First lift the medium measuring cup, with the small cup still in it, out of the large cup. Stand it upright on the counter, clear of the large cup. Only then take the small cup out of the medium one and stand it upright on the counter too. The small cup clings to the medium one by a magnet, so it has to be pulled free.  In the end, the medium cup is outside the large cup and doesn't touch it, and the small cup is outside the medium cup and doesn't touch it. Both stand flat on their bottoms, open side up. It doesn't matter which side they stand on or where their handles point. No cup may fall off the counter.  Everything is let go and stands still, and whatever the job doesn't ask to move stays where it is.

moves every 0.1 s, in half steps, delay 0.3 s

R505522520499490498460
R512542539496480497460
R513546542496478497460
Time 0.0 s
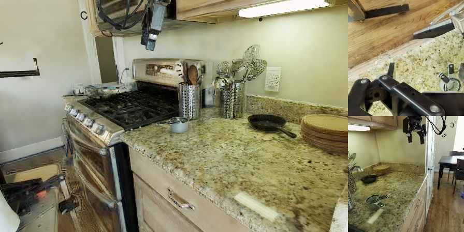C518 R480501387472596508474484595088e393425326

R519558551496474495462
R526564554495470494472
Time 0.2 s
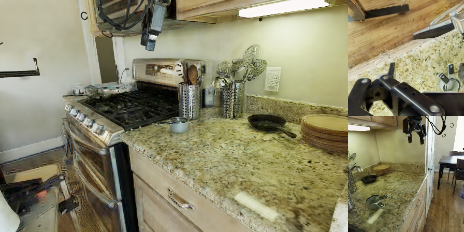C518 R480502388472596508472484595082e393425327

R531566561495466494481
R525550548496472495490
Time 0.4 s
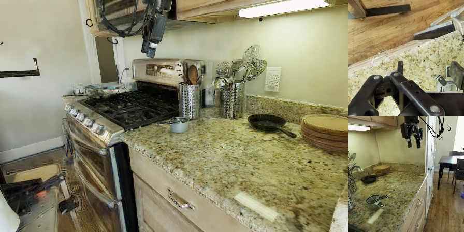C518 R480505391471596506467484593063e396425329

R528550551496472495500
R532550554497470493500
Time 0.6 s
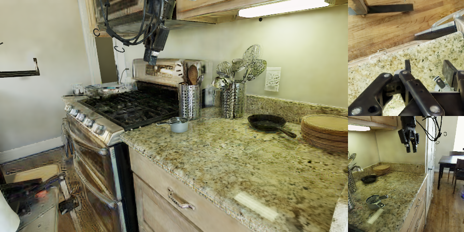C518 R481510395472596503461486591044e399426331

R535558561497466493500
R529546553497472493500
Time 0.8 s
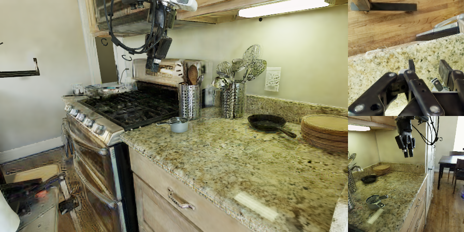C518 R481515399472596500455487588039e402426333

R528552555496472495500
R532554558495470494500
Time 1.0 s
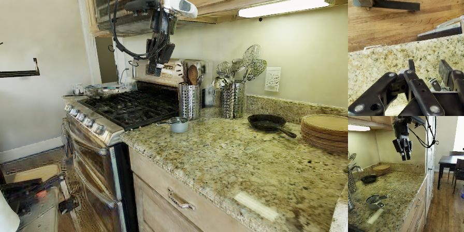C518 R483519402474596497449488585039e405427336

R535560565495466494500
R530548554497472495500
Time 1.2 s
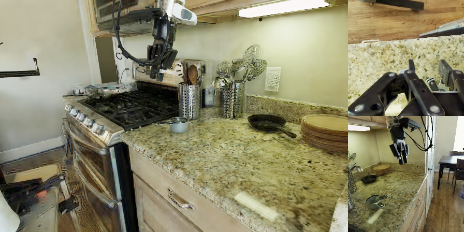C518 R484523406475597495443490581039e408428339

R532552558497470495500
R534554559497468495500
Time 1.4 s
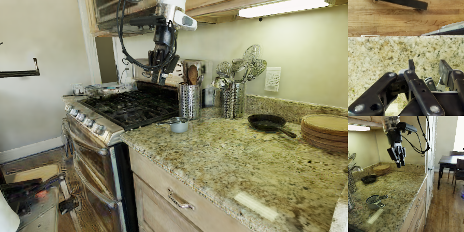C518 R485527410477597492437491577039e411429342

R535560565495466494500
R529550557496472495500
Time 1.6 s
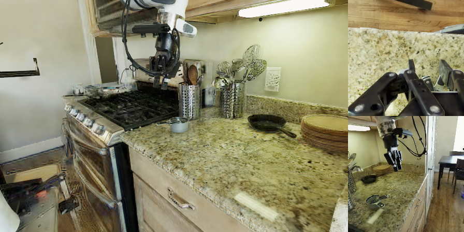C518 R486532414478597489432493573039e414431345

R531554561496472495500
R533556564497468495500
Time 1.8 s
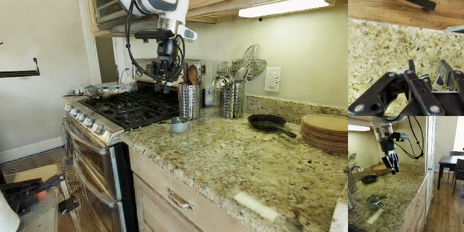C518 R487536417480597487427494568039e417432348

R537562569497466495500
R531550556497472495500
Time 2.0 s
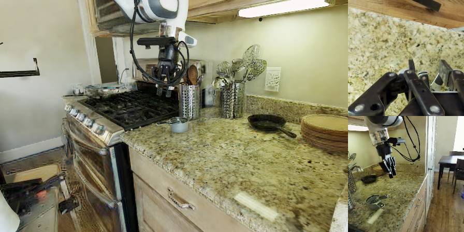C518 R488540421482597484422496562039e420435351

R528548555498478496500
R528540549498482496500
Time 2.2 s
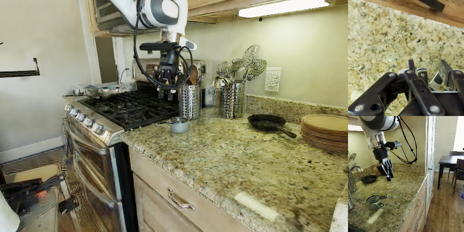C518 R490544425484597482418497557039e423437354

R528536546498484496500
R527532543499486498500
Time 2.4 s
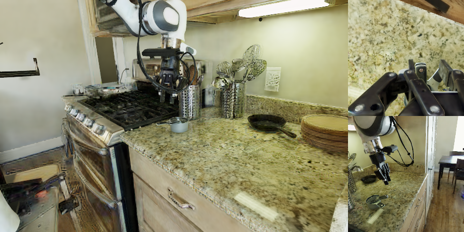C518 R491549429486597480414498551039e426440358

R523526535501488497500
R522520532501490497500
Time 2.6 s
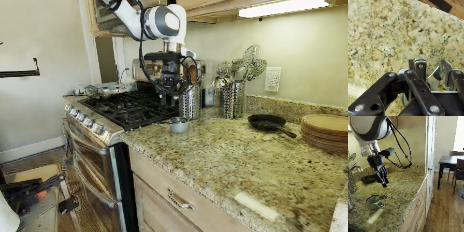C518 R492552432487597479412499548039e428442360

R519516526501494497500
R516514525
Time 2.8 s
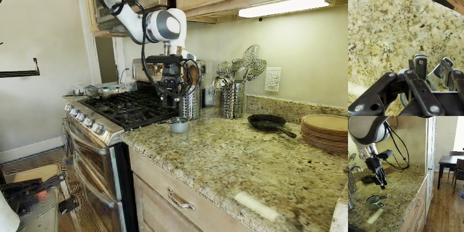C518 R492554434488597479411499546039e429444362

R516512525
R516514524
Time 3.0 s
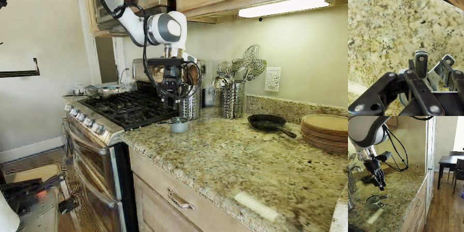C518 R493556436489597479410499544039e430445364

R516514524
R516512519
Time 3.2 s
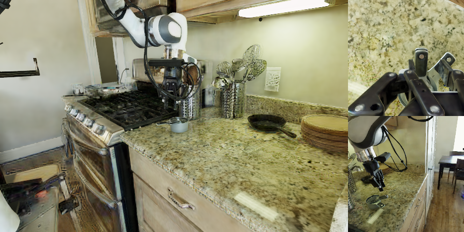C518 R494557437489597479410499544039e431446365

R514506516
R513502514
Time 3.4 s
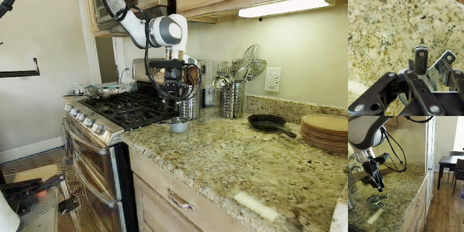C518 R494558438489597479410499544039e432447365

R511500510
R511500510
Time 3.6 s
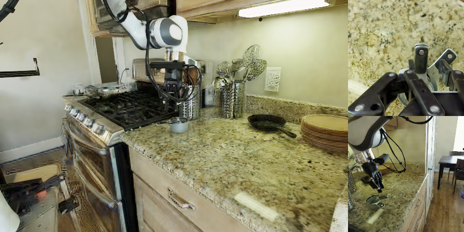C518 R494559439488597479410499543039e432448366

R511500508
R508500507
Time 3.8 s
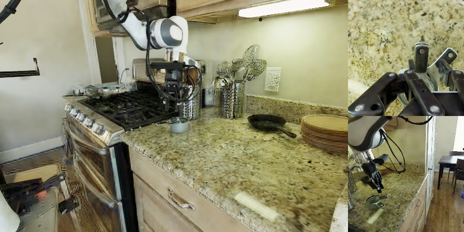C518 R494559439488597479410499543039e433448366

R505500506
R504500503
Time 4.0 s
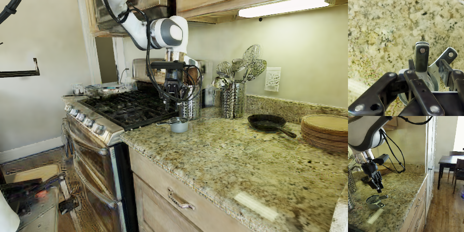C518 R495559440489597479410499543039e433449366

hold
hold
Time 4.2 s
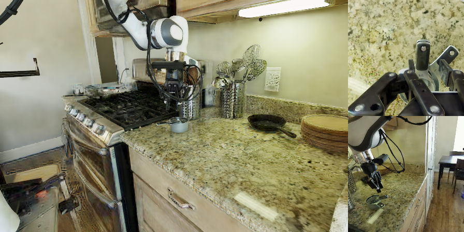C518 R495559440490597479410500543039e433449367

hold
hold
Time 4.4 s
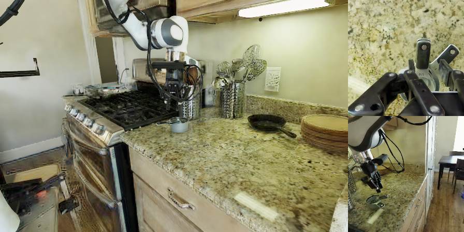C518 R496559440490597479409500543039e433449367

R493522490
R488546484500504500500
R483564477
R482574471
R485566472
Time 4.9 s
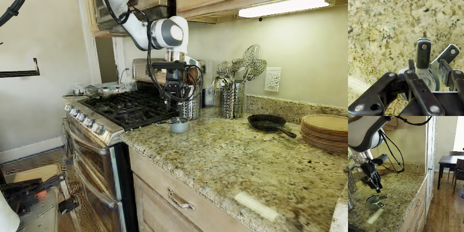C518 R496560441490597479409500542039e433449367

R490554474
R496532478
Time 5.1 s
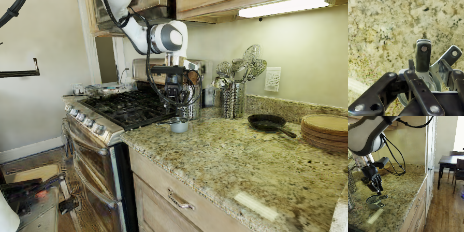C518 R495565440490597479410500543039e434450368

R498514481
R499502485
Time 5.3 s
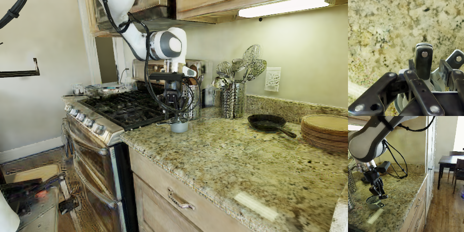C518 R493570439489597479410500543039e434451368

R499498485
R499498485
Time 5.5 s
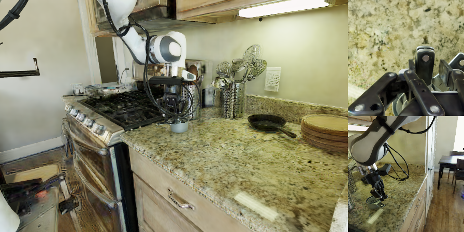C518 R493573438489597479410500543039e435452368

R499498485
R499498485
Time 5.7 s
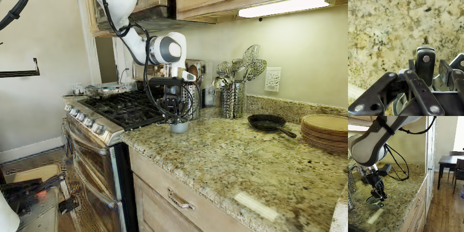C518 R493573438489597479410500543039e435452368

R498496487
R496492491500502500461
R496492495500502500461
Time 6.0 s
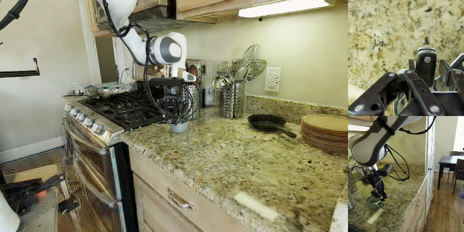C518 R493574438489597479410500544039e435452368

R496492497500500500463
R497496499500500500472
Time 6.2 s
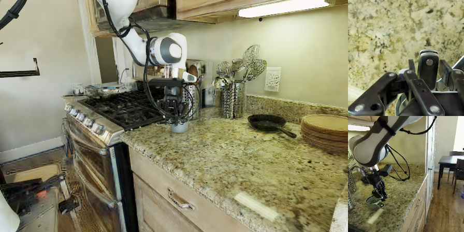C518 R493574437489597479410500544038e435451368

R498498501500500500474
R499500503500500500474
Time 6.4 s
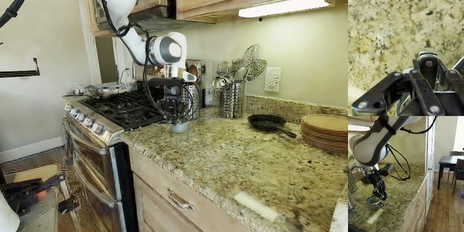C518 R493573436489597479410500544027e435451368

R502500504500500500474
R502500504
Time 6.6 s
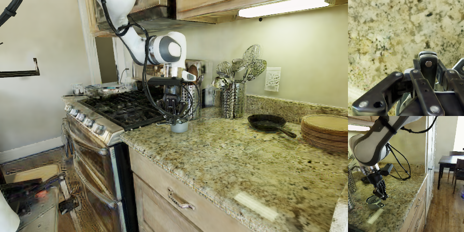C518 R493573436489597479410500544026e434450367

R502500504
R502500504
R502500504
R502484504
R502468504
R502444504
R498422501
R495414498
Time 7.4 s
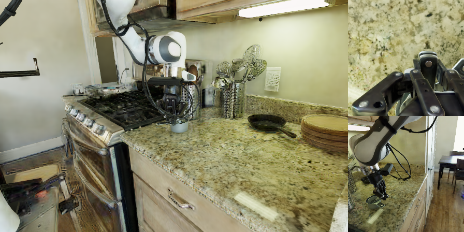C518 R493573436490597479410500544026e434450367

R492412497
R488438499
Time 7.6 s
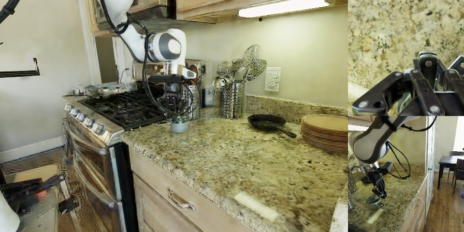C518 R494569437491597480410501544026e433449366

R487464500499500507490
R485486501499500507490
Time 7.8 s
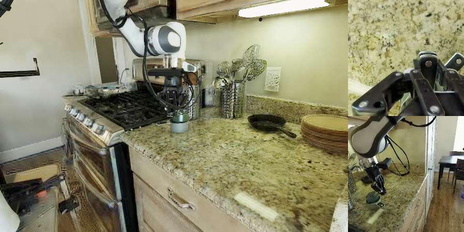C518 R495563436492598480411502545026e432447365

R486498502499498507490
R486500502499498507490
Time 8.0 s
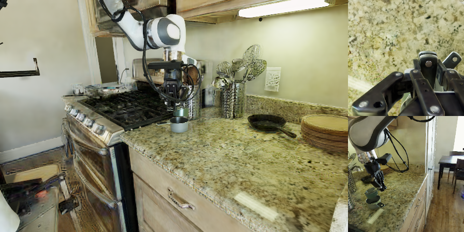C518 R495558436493598479411503545026e430445364

R486500502499498507490
R487500502499498507490
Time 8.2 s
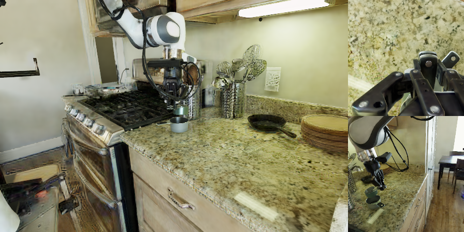C518 R495557436493598480411503545026e430445363

R495500503
hold
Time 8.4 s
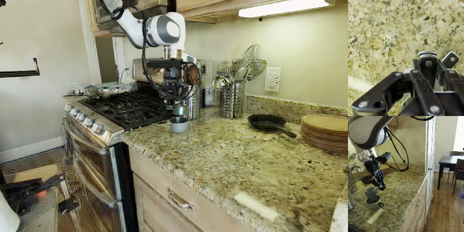C518 R494557436492598479411502545026e430445363

R504500503
R504502505
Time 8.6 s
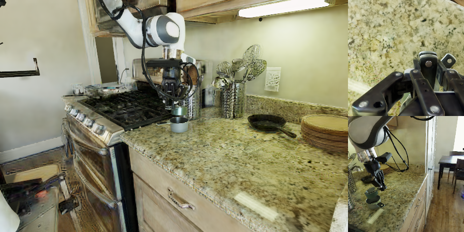C518 R493557436490597479411501545026e430445363

R504504503
R504504503
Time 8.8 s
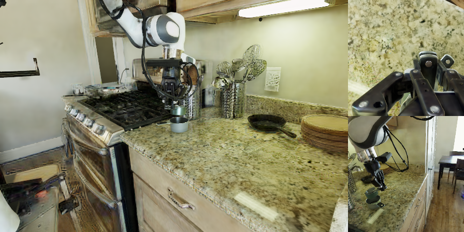C518 R492557436490597479410500544026e430445363

R503504501
hold
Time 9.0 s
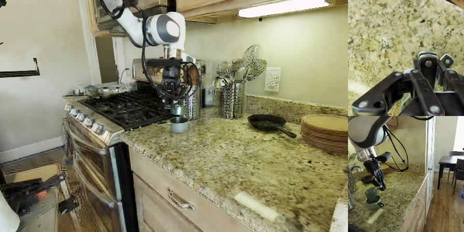C518 R493557436490597479410500544026e430445364

hold
hold
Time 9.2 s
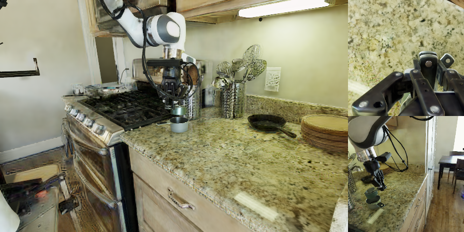C518 R493557436489597479410500544026e430445364

hold
hold
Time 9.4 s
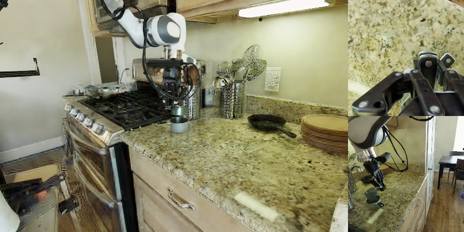C518 R493557437489597479410500544026e430445364

R517504479505500497490
R533510462511500495490
R551516443517500490490
R559520428521500488490
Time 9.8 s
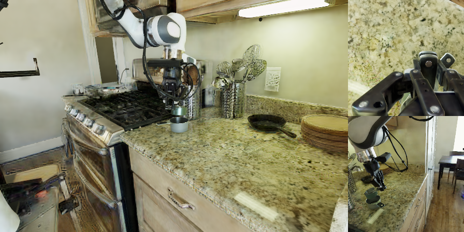C518 R493557436489597479410500544026e431446364

R545514430519500489490
R541514428519500489490
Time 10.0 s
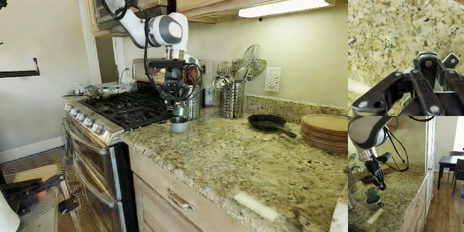C518 R496558435490598481410499544026e431445363

R539516428518500487490
R538518431518500487490
